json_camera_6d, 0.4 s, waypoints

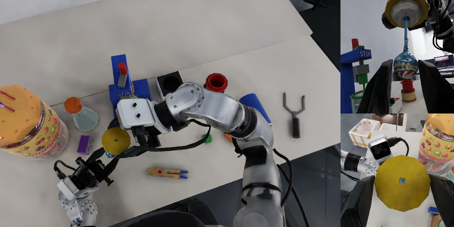R -106 54 459, -85 45 28, -35 -87 35, 58. L -135 89 522, 64 -67 -37, 68 72 -12, 26. Camera 680, 0 -40 -92
{"right": {"position": [-0.106, 0.054, 0.459], "rotation": [-0.398, -0.203, -0.895, -0.346, -0.870, 0.351], "gripper": 0.058}, "left": {"position": [-0.135, 0.089, 0.522], "rotation": [-0.349, 0.173, -0.921, 0.683, 0.720, -0.123], "gripper": 0.026}}

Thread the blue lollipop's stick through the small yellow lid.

{"right": {"position": [-0.111, 0.059, 0.470], "rotation": [-0.397, -0.198, -0.896, -0.347, -0.872, 0.346], "gripper": 0.043}, "left": {"position": [-0.135, 0.089, 0.522], "rotation": [-0.346, 0.160, -0.925, 0.676, 0.726, -0.127], "gripper": 0.014}}
